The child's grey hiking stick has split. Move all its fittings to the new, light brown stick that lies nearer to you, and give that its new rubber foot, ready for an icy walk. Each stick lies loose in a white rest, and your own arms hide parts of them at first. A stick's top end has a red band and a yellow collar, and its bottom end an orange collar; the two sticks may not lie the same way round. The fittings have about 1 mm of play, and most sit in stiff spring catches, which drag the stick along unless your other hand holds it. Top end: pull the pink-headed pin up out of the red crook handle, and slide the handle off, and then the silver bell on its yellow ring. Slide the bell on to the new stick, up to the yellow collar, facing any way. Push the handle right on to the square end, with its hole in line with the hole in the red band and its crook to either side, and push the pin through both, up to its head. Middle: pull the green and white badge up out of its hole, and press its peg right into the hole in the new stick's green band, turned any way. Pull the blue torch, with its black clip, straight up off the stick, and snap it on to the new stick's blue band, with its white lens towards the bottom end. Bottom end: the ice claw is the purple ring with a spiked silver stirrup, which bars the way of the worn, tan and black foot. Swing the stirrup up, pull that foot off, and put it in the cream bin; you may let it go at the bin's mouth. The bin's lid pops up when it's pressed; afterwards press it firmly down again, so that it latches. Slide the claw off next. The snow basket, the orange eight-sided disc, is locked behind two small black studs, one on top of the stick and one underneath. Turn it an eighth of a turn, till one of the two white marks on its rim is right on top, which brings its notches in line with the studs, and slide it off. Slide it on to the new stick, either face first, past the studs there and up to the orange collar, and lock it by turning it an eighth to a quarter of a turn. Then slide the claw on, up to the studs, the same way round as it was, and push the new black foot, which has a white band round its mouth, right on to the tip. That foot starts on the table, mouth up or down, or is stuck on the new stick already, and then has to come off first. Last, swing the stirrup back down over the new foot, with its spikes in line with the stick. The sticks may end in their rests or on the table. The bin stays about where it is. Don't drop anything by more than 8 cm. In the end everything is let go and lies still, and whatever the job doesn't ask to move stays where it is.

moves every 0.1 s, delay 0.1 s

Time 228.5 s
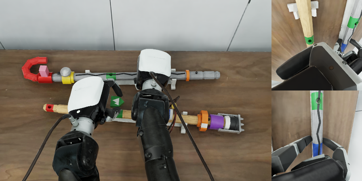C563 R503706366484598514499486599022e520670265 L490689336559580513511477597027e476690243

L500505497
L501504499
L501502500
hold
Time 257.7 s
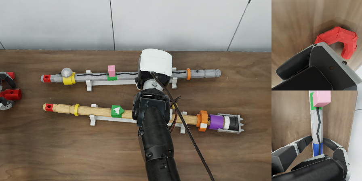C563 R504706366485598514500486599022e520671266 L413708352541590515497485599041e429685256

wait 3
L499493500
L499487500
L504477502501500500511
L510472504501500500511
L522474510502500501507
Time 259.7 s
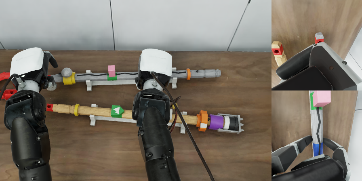C563 R504706366485598514500486599022e520671266 L446697361537592515496486599048e452682264

L517502505
L509504504
L504506503
L503508502
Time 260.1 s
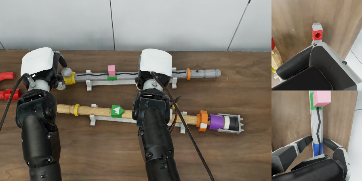C563 R504706366485598514500486599022e520671266 L451699362538591515497485599048e456682265

L504508501
L504508501
L503506501
L502507500e507500499
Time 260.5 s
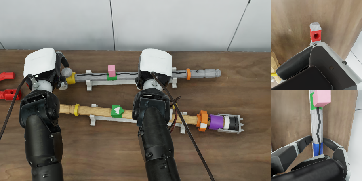C563 R504706366485598514500486599022e520671266 L452701363538591515497485599048e457682264

L502507500e507500499
L503505500
L502501501
hold
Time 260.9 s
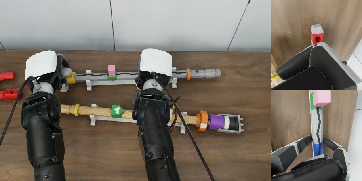C563 R504706366485598514500486599022e520671266 L452703363538591515496485599048e458682264

hold
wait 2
L502503501
L503505502
L503505501500501500460
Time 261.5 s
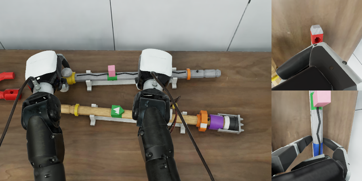C563 R504706366485598514500486599022e520671266 L452704363538591515497485599048e458682264

L502502500500501500460
L501500500500500500469
L500499500500500500469
L501499500500500500469
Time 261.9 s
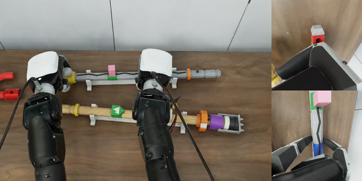C563 R504706366485598514500485599022e520671265 L452705363538591515497485599036e458682264

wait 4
R500500498 L500500500500501500490
R500500497500502500490 L500500501500502500490
R499499496500503500490 L500500502500503500490
R497499495500503500490 L500500502501504500490
R498499495500503500490 L500500502500504500490
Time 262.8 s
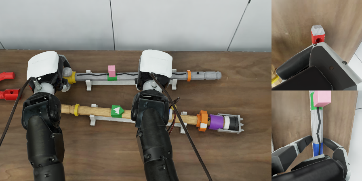C563 R504706365485598515503486599022e520671265 L452705364538591514500485599036e457682264

R499499495500503500490 L500500502500504500490
R499499496500503500490 L500500502500503500490
R498499497 L500500501500503499490
R498499498
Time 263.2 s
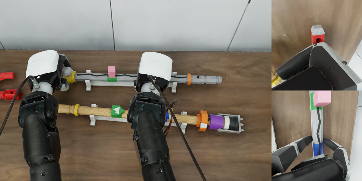C563 R504706363486598515506486599022e519672264 L452705364539591513504485599036e455682265

hold
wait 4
R501500500 L497499501500499501490
R503500500 L493500501
R505499500 L490500501500498502490
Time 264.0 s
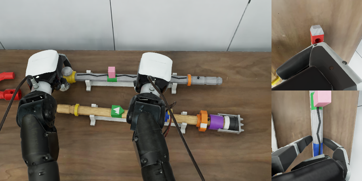C563 R504706363486598515507486599022e519672263 L452705364539591512505485599036e455682265

R506499500 L487500500500496504490
R506500501 L485500500500495502490
R505501501 L483500500500495500490
R505501501 L480500500500497499490
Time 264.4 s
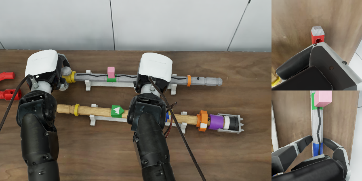C563 R504705363485598515506486599022e519672263 L451705364538592512504485599036e454681265

R506501501 L477500500
R507501502 L475500500500499502490
R509501502 L474500500
R509501502 L479500500500498503490
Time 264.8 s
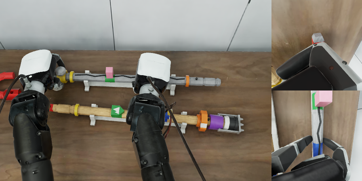C563 R503705362484598515505486599022e519672263 L445705365538592512504486599036e451681266

R509501502 L484500500500497503490
R509501502 L485500500500497501490
R509501502 L484499500501496500490
R508501502 L483499500501498499490
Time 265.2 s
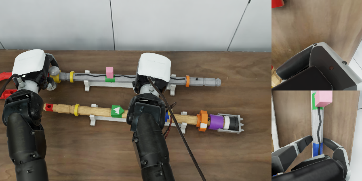C563 R504705362485598515505486599022e519673263 L442705365537592512502486599035e448681266

R506501501 L483500499500500499490
R503501501 L483500499
L482500500500501502490
L485500500500500502490
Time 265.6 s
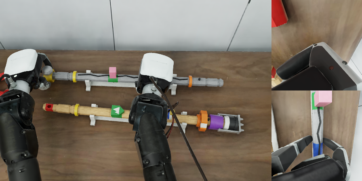C563 R505706363486598514506486599022e520673263 L437705365538592512504485599035e445681267

L485500499500497503490
L486500499500496501490
L487501500500496499490
R497499500 L486501500500498499490
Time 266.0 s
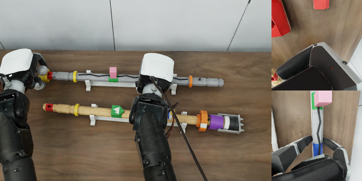C563 R505706363486598515506486599022e520673263 L434705365537592513502485599035e443680267

R496500500 L486501499500499499490
R495500499 L488500499500500499490
R494500499 L489499500500501500490
R493499499 L489500500500501502490
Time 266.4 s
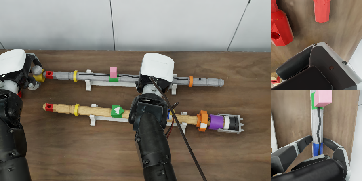C563 R506706363486598515507486599022e520673263 L430705365539591512502486599035e441680267

R493499499 L490499500500501502490
R493499499 L494498500
R494500499 L496498501
R494500499 L498499501
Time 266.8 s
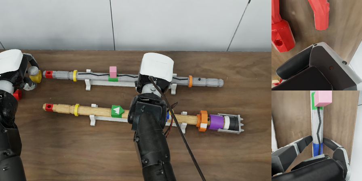C563 R505706363486598515507486599022e520672263 L428705365538592512504486599035e439679267

R494500499 L498499501
R495500498 L498498501
R495500498 L498498501
R495500498 L498498501
R495500498 L498498501
R495500498 L498497501
R495500498 L498497501
R495500498 L499498501
R495500498
R495500498 Le495501498
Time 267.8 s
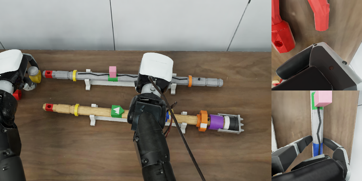C563 R505706363486598515507486599022e520672263 L428706365538592511504486599035e438679267

R496500499 Le496501498
L497500499
L497501499
L497500499
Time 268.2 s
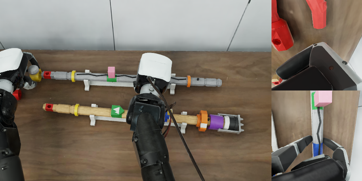C563 R504706363486598515506486599022e519672263 L428704365538592512504485599035e438680267

L498500500
L497500499
L498501499
L497501499
L498501499
L498500500
L498500500
L498501499
R500500500500500500527 L496497491501500500490
R500500500500500500527 L494492484
R500500500500500500518 L495492472503501500490
R501501500500500500506 L498495464504502500490
L499499464503501500490
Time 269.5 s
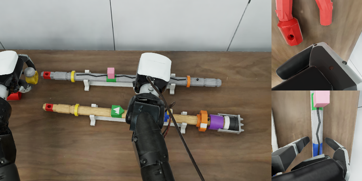C563 R504706363486598515506486599037e519672263 L427700358539591515507481598035e437684261

R502496499 L501502463503501500490
R502490499 L503501461504502500490e493520461
R502489499 L502502466e491517465
R505480497 L499507475500500502490
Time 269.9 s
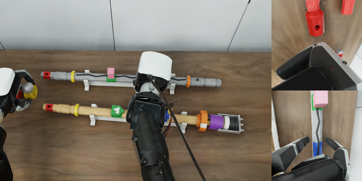C563 R504703363485598515507486599037e519672263 L429699345540590519509476597035e437690250

R508471494 L500507483
R515467489501501498500 L501504491
R521471484501501496500 L501502496
R520481484501501497500 L501502498
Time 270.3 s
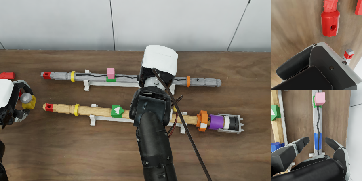C563 R508691359488598514507486599037e520673262 L428700341539590519509476597035e435693245

R523489481500501497500 L501501498e494501496
R528494477500501496500 L501501498e493500496
R529497479500501496500 L499502499
R530500478500501496500 L497500500
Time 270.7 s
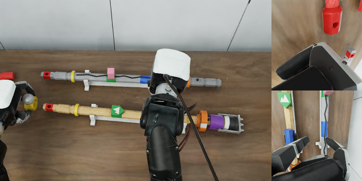C563 R516686351491598515507485599037e522678258 L429701341540590518510476597035e434693244

R531503475499501496500 L498500500
R532504474499502496500
R534507474500502496500
R532509475500502496500
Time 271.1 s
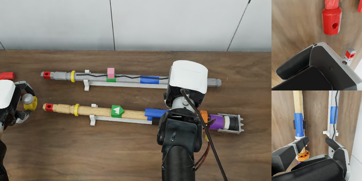C563 R526686342495599515508485599037e525683252 L429701341540590518510476597035e434693244

R530511477499502496500
R520510484499501497500
R516511488499501497500
R512513489
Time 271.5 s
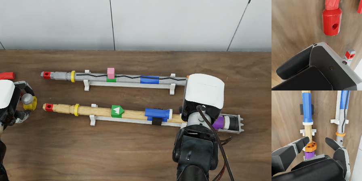C563 R534689336498599515510485598037e529688247 L429700341539590518509476597035e434693244

R512513489
R512512491499500498500
R510510493
R508508494
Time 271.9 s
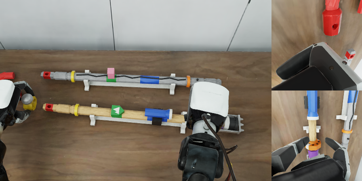C563 R537693333499599514510486599037e531690244 L429701341539590518509476597035e434693244

R506506495500500498500
R505507496
R504509496e509505495
R505511496e509505495
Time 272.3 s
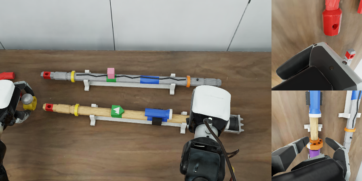C563 R538694332500599515509485598037e532691242 L429701341539590518509476597035e434693244

R505508498
R504505498
R502503499
R502503499
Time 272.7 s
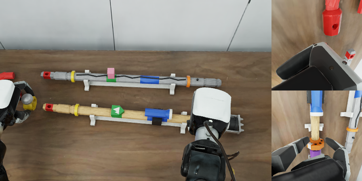C563 R539696331501599514509486599037e533692241 L429701341539590518509476597035e434693244

R502502499
R502503499
R502503499
R502503499
R502502499
R502502499
R502502499
R502502499
R502502499
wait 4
R500506500 L506506499
R500512500 L511510498
